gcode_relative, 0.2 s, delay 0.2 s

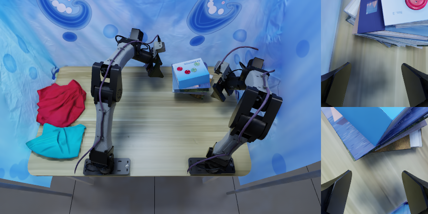R 348 -282 114, 47 60 -65, 83 -55 9, 86. L 472 -12 110, 1 -87 -49, -99 -7 11, 87. Camera -165 0 880, 47 -1 -88, -1 -100 0

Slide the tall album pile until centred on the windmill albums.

T1 G91 G1 X0.0 Y0.0 Z0.0 A0.0 B0.0 C0.0 S86.8
T2 G91 G1 X13.4 Y-10.6 Z-2.4 A-4.7 B-3.5 C0.3 S44.8
